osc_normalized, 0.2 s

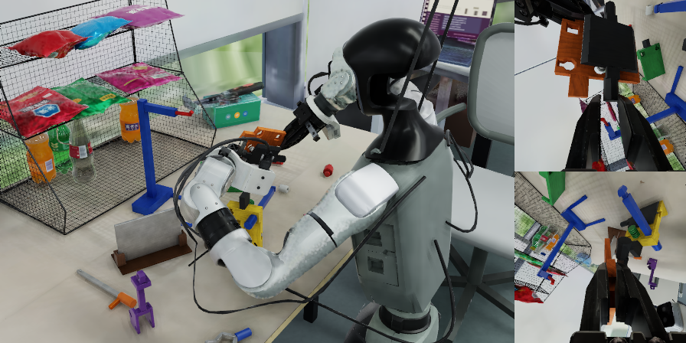R 252 -56 210, 59 38 -72, -78 50 -38, 8. L 290 51 222, 39 -90 -21, 24 32 -92, 14. Camera -261 819 710, 48 -73 -49, -84 -55 0

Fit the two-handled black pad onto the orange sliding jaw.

[0.000, 0.000, 0.000, 0.000, 0.000, 0.000, 1.00, 0.010, -0.009, 0.007, 0.000, 0.000, 0.000, 1.00]
